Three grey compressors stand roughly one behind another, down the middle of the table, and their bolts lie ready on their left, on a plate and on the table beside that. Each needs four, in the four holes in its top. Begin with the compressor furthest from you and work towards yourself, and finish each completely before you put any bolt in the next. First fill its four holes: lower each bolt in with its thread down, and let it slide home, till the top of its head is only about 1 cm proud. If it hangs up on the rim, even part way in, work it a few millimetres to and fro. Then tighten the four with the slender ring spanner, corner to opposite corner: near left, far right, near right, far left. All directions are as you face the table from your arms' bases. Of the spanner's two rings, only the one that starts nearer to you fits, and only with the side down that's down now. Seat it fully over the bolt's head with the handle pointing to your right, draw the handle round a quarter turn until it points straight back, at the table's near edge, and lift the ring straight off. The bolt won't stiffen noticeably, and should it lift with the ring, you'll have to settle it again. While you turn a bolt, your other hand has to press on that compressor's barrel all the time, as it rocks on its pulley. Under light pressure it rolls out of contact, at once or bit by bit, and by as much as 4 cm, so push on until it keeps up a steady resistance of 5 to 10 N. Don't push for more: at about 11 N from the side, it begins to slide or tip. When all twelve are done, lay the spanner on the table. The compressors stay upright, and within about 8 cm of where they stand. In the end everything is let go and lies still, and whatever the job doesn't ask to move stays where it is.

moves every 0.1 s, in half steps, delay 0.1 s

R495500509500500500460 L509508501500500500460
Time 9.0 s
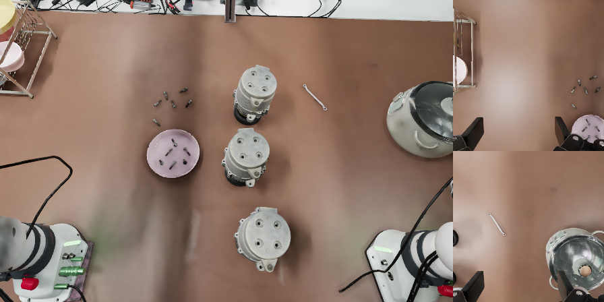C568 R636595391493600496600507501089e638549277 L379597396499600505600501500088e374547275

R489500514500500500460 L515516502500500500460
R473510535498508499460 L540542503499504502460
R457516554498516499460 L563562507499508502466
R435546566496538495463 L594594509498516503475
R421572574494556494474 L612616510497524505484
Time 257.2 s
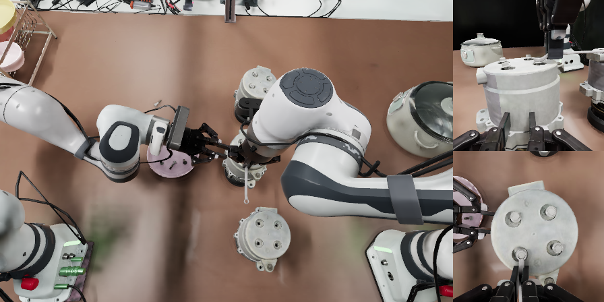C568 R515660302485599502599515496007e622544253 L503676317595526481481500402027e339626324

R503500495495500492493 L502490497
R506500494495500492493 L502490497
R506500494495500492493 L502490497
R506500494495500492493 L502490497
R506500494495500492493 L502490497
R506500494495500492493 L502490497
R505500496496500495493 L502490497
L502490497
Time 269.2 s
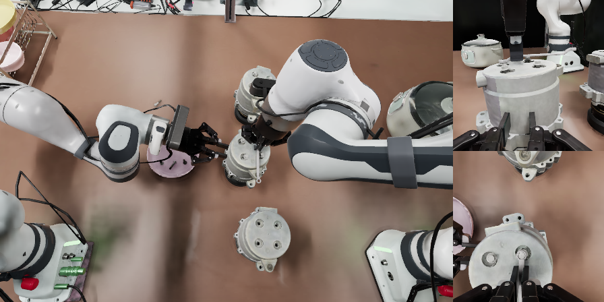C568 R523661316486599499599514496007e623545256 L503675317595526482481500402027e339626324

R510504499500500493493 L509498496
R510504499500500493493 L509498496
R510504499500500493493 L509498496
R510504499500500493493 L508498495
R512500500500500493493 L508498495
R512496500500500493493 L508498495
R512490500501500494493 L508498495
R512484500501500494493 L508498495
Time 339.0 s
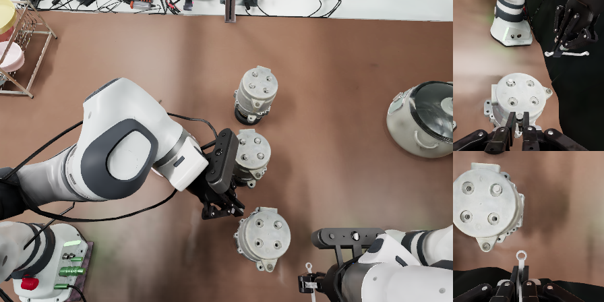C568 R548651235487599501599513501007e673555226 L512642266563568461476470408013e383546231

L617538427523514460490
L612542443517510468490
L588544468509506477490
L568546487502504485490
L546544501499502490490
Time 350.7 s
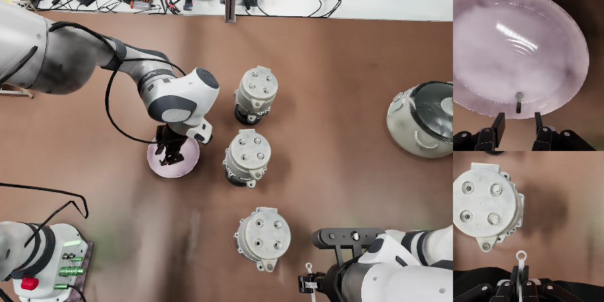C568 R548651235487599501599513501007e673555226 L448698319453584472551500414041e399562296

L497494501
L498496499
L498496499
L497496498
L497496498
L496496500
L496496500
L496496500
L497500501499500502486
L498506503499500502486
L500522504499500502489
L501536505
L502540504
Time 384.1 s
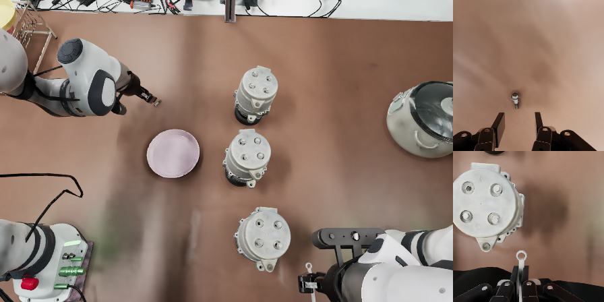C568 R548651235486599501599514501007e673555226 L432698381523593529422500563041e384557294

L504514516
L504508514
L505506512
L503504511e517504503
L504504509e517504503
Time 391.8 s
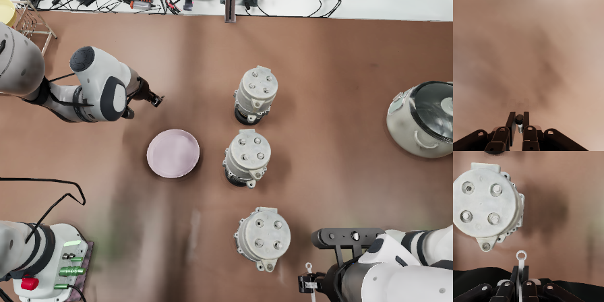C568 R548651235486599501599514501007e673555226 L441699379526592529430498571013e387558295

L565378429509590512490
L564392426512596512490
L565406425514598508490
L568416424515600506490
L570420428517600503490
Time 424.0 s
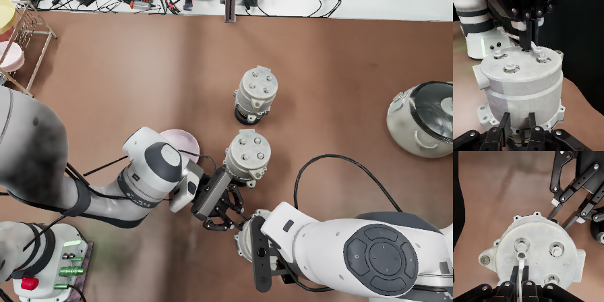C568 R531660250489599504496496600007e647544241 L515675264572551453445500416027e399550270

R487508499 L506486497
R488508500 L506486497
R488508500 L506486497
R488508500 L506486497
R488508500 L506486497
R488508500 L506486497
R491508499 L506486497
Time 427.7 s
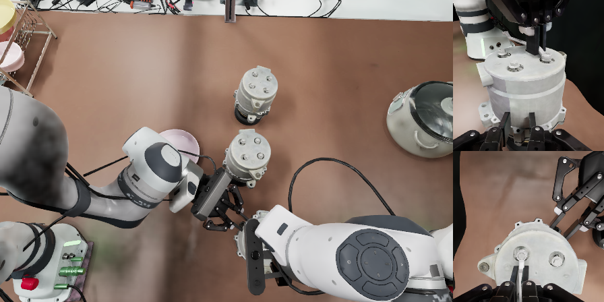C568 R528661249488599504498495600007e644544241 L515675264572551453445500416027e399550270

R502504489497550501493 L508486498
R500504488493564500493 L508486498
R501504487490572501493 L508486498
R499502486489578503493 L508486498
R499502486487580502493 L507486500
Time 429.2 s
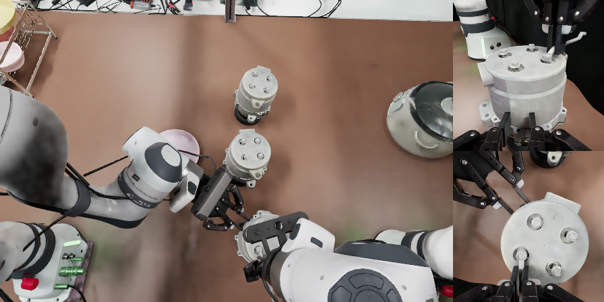C568 R523660243486599508596512524007e640544234 L515675264572551453445500416027e399550270

R500502496489542496493 L512488495
R502502497490534497493 L510488494
R505502496491524495493 L510488494
R505502496491516495493 L510488494
R508502495492510493493 L510488494
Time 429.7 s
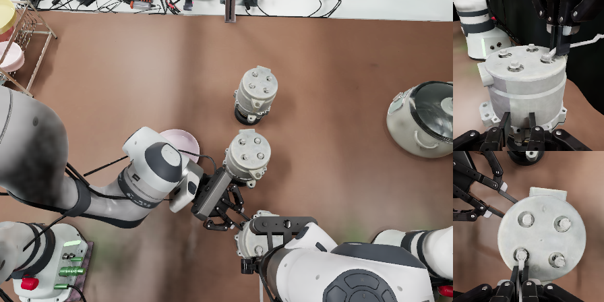C568 R522660243486599508599514501007e639545233 L515675264572551453445500416027e399550270

R508502495494506494493 L510488494
R508502495494504494493 L510488494
R508502495494504494493 L510488494
R508502495494504494493 L510488494
R508502495494504494493 L510488494
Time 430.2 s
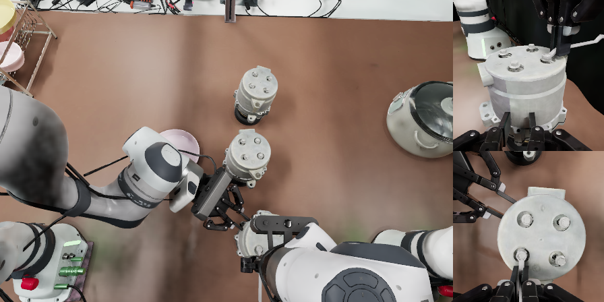C568 R522660243486599508599514498007e639545233 L515675264572551453445500416027e399550270

R508502495494502494493 L510488494
R508502495494502494493 L511488493
R509498493494502494493 L511488493
R509494493494502494493 L511488493
R510488494494502494493 L511488493
R510482494494502494493 L511488493
R511478493494502494493 L511488493
R511474493496502495493 L511488493
R513468494496492495493 L511488493
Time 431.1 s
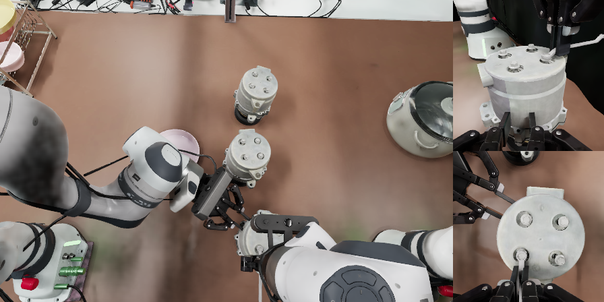C568 R522660244487599507599513497007e639545233 L515674265572551453445500416027e399550270

R515464497499484495493 L510488492
R528462507501462494493 L510490492
R537462517504442493493 L508490491
R547466523504424493493 L507490492
R555472525507412492493 L507490492
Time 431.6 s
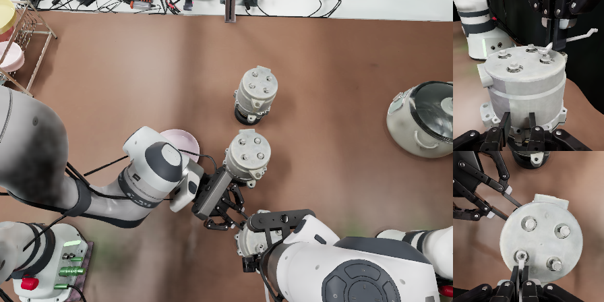C568 R524658246488599507598511515007e641545233 L515674265572551453445500416027e399550270

R559478523509404493493 L507490492
R560482521510400492493 L504490493
R560484521511398493493 L504490493
R559484523511396493493 L504490493
R559486523511396493493 L504490493
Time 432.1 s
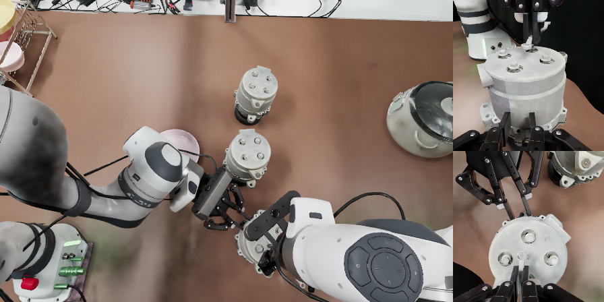C568 R530657251489599507574504567007e647545234 L515674265572551453445500416027e399550270

R557488525511396493493 L503490495
R557490522509404493493 L503490495
R555492521509412493493 L501490494
R550492518506426494493 L501490494
R546494513505436496493 L500490496
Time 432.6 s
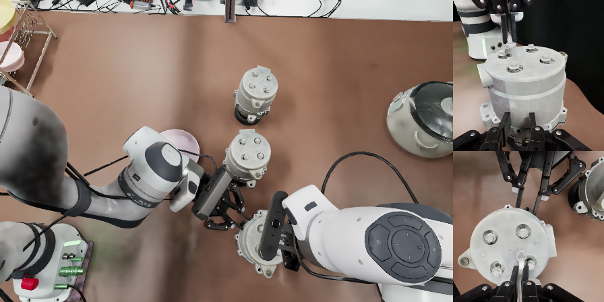C568 R537657257489599507526496597007e654546237 L515674265572551453445500416027e399550270

R537494508502450497493 L500490496
R533496503501462498493 L500490496
R526494499500472500493 L500490496
R521494496499480502493 L500490496
R515492495499484502493 L498490496
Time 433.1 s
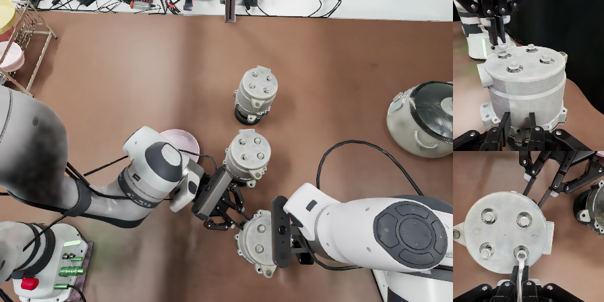C568 R541659260490599507502493600007e657546238 L515674265572551453445500416027e399550270

R512490495499488502493 L498490496
R509488496498490503493 L498490496
R508488495498492503493 L498490496
R508488495498492503493 L498490496
R509488493498492503493 L498490496
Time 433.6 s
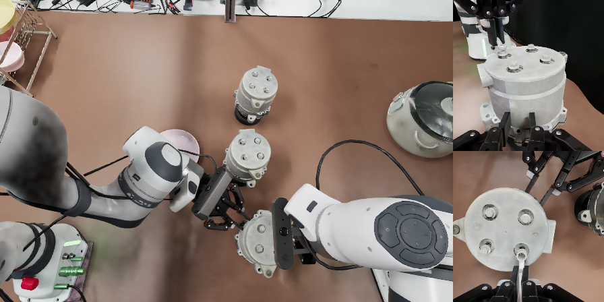C568 R542659260491599507499492600007e657547238 L515674265572551453445500416027e399550270

R509488493498492503493 L498490496
R508488495498492503493 L498490496
R508488495498494503493 L497490498
R508488495498494503493 L497490498
R508488495498494503493 L497490498
R508486495498494503493 L497490498
R508488495498494503493 L497490498
R508488495498494503493 L495490497
R508490495499494502493 L495490497
R508492495499494502493 L495490497
R508492495 L495490497
R508492495 L497490498
R506492497 L497490498
R506492497 L497490498
R506492497 L497490498
R506492497 L497490498
R506492497 L497490498
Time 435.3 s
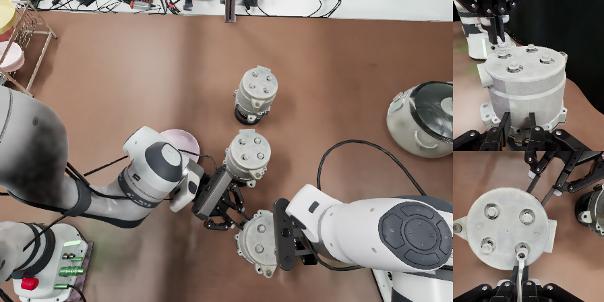C568 R542659259490599507498492600007e658547238 L515674265572551453445500416027e399550270

R506492497 L498490496
R506494497 L498490496
R504496498 L498490496
R504498498 L497490498
L497490498
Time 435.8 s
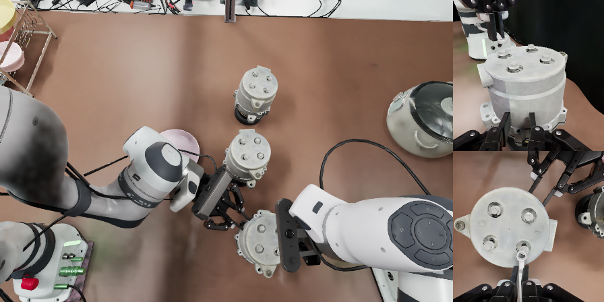C568 R543658259488599507496492600007e660547238 L515674265572551453445500416027e399550270

L497490498
L497490498
L497490498
R499508502 L497490498
R496514502 L497490498
R494518506 L497490498
R491522507 L497490498
R488524509 L495490497
R483524509 L495490497
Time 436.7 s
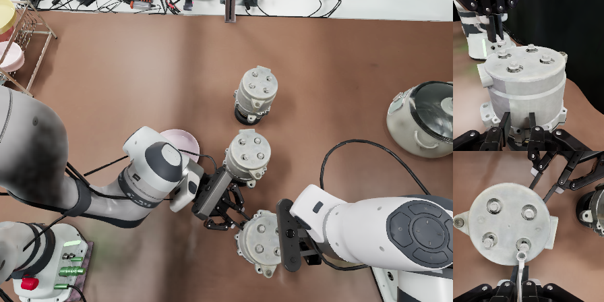C568 R544659259490599507496493600007e660547239 L515674265572551453445500416027e399550270

R483520509 L495490497
R483516509 L497490498
R485510510 L497490498
R485508510 L497490498
R485508510 L497490498
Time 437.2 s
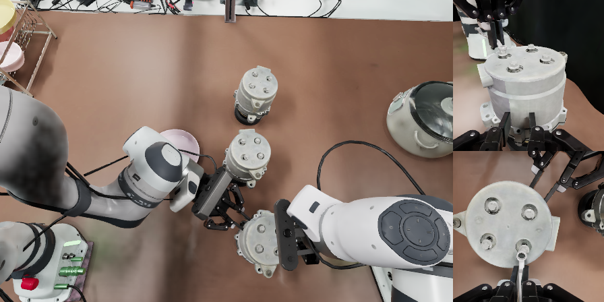C568 R543661259490599506496493600007e658547239 L515674265572551453445500416027e399550270

R486508508 L497490498
R486508508 L497490498
R486508508 L497490498
R486508508 L497490498
R486508508 L497490498
R488508509 L497490498
R491508507 L497490498
R496508502 L497490498
R496502502 L495490497
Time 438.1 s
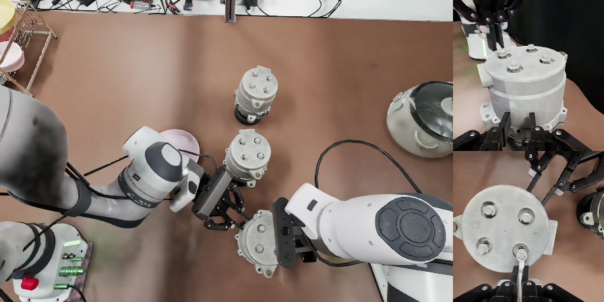C568 R542661260489599506496493600007e657546239 L515674265572551453445500416027e399550270

L498490496
L498490496
L498490496
L498490496
L499490495
L499490495
R498502499497510501493 L500490496
R500502496496520502493 L500490496
R499502490494538503493 L500490496
R499504486492554505493 L499490495
R498504483491568504493 L499490495
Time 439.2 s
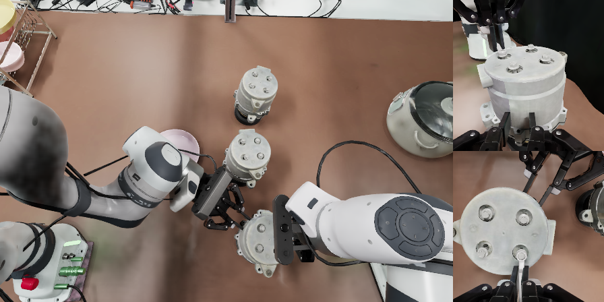C568 R541662260488599506505495600007e657546238 L515674265572551453446500416027e399550270

R499504478488578505493 L499490495
R497504477488584505493 L499490495
R497502477488586505493 L499490495
R496502479488586505493 L499490495
R493502480488588505493 L497490494
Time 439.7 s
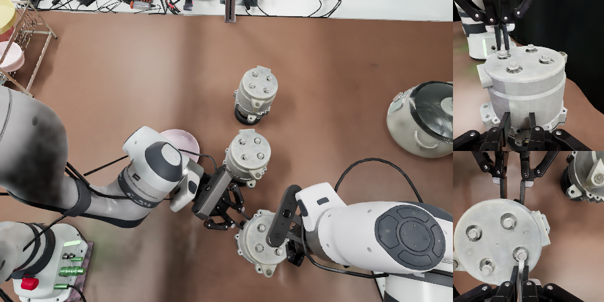C568 R540662258488599506548501587007e656547234 L515674265572551453446500416027e399550270

R493502480486588504493 L496490495
R492502482486588504493 L496490495
R493502484487588502493 L496490495
R493502484487588502493 L496490495
R492500486487582502493 L496490495
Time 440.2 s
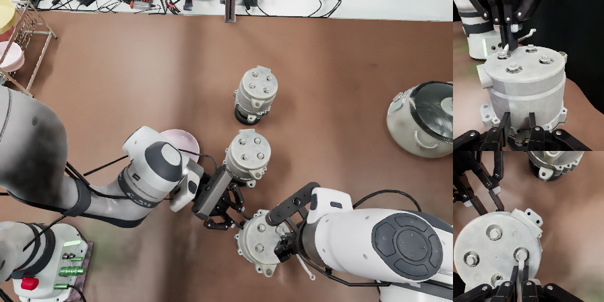C568 R538661256487599506585509551007e654547229 L515674265572551453446500416027e399550270

R494500487486578501493 L496490495
R495500488488568500493 L494490494
R497502489489558498493 L494490494
R500502488490546497493 L495492492
R501502487490538497493 L494492494
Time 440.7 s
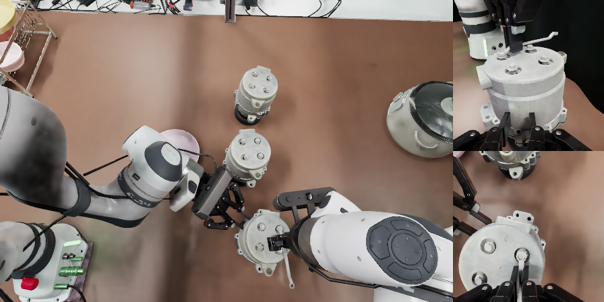C568 R536661255486599506598513513007e652548225 L515674265572551454446501416027e399550270

R503502488492528498493 L494492494
R505502487493522496493 L494492494
R505502487493516496493 L494492494
R507502488496512495493 L494492494
R507502488496508495493 L494492494
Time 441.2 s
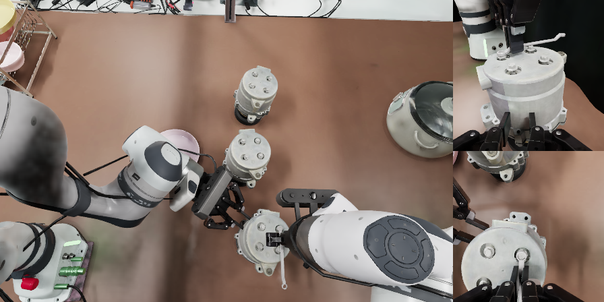C568 R535661255486599506599514500007e651548224 L515674265572551454446501416027e399550270

R508502486496508495493 L494492494
R508502486496508495493 L494492494
R508502486496508495493 L494492494
R508502486496506495493 L494492494
R508502486496506495493 L494492494
R508498486496506495493 L494492494
R508494486496506495493 L492492493
R510488487496506495493 L492492493
R511482486496506495493 L492492493
R511478486496506495493 L492492493
R511472486496506495493 L492492493
R511470486498492496493 L492492493
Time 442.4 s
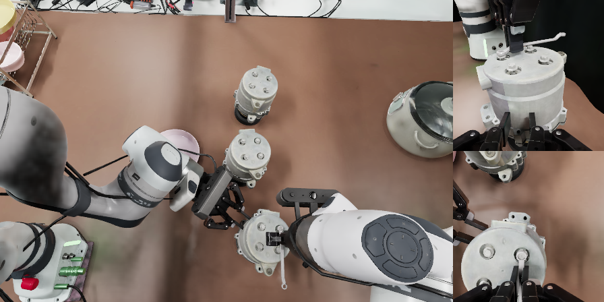C568 R535661255486599506599514499007e651548224 L515674265572551454446501416027e399550270

R512466484500478496493 L494492494
R516466481505452496493 L494492494
R520466477508432495493 L494492494
R524470475510414494493 L494492494
R528474472511404493493 L495492492
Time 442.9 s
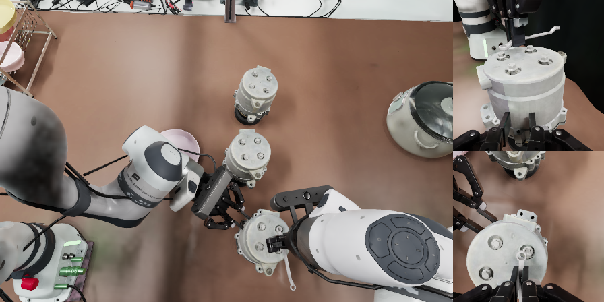C568 R535658254486599505597512523007e652548225 L515674265572551454446501416027e399550270

R532480473514398492493 L495492492
R536486475514396492493 L495492492
R538490476514394492493 L495492492
R538492476514394492493 L495492492
R537496477513400494493 L495492492
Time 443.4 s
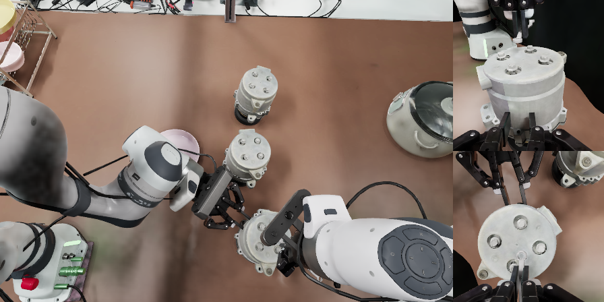C568 R537657251487599505563504578007e656548229 L515674265572551454446501416027e399550270

R534498478512408495493 L495492492
R531498483511422497493 L495492492
R527500486510432499493 L495492492
R520500489507446500493 L495492492
R518500490506458501493 L495492492
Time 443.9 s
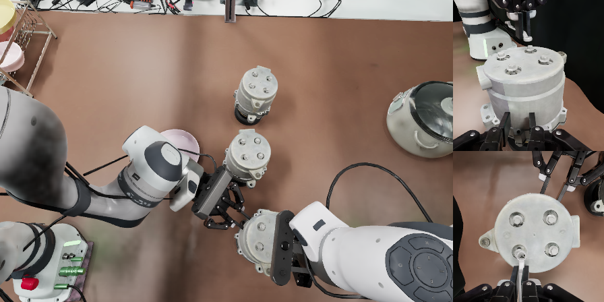C568 R540658249488599505515497599007e658548233 L515674265572551454446501416027e399550270

R514498492504470500493 L495492492
R511498493503478502493 L495492492
R510496492503484502493 L495492492
R509496493501490503493 L495492492
R509494493501494503493 L495492492
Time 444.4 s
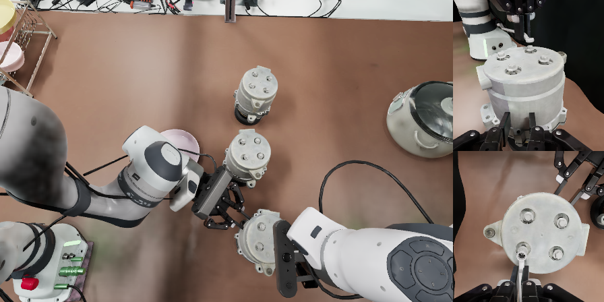C568 R541659249488599506498494600007e659548235 L515674265572551454446501416027e399550270

R509494493 L495492492
R509494493 L495492492
R509494493 L495492492
R509494493 L495492492
R509494493 L495492492
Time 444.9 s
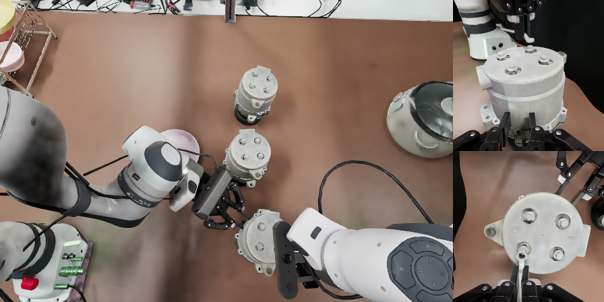C568 R541659249488599505497494600007e659548235 L515674265572551454446501416027e399550270

R508492495 L495492492
R505494499 L495492492
R503496499 L495492492
L495492492
L495492492
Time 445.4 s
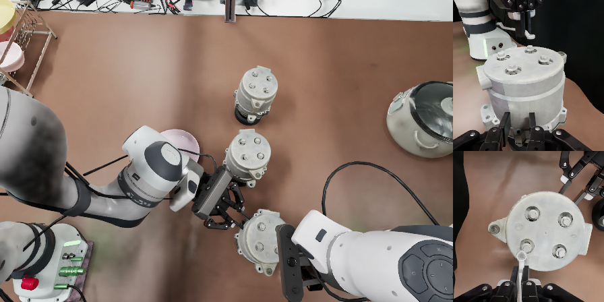C568 R542658248487599505495494600007e662548236 L515674265572551454446501416027e399550270

L495492492
L497492494
R495506504 L497492494
R493510508 L497492494
R489514510 L497492494
R487518511 L498492492
R486522512 L498492492
R483522513 L498492492
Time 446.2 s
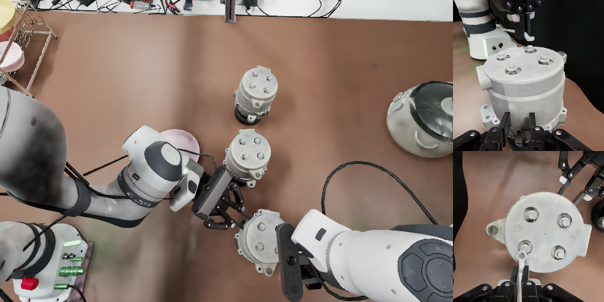C568 R541659248486599506496494600007e661548236 L515674265572551454446501416027e399550270

R486520512 L495492492
R489514510 L495492492
R490510508 L495492492
R491506507 L495492492
R491506507 L495492492
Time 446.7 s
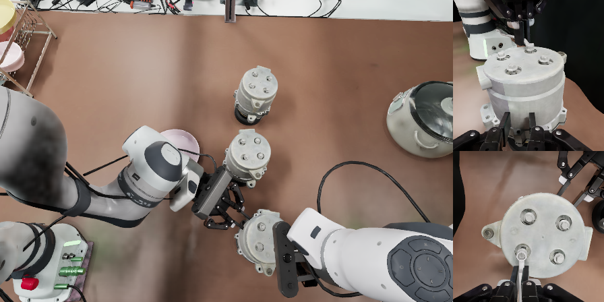C568 R540661249486599505496494600007e658547236 L515674265572551454446501416027e399550270

R491504507 L495492492
R491504507 L495492492
R491504507 L495492492
R491504507 L495492492
R491504507 L495492492
R492504505 L495492492
R492502502 L495492492
R494502503 L495492492
R496502502 L495492492
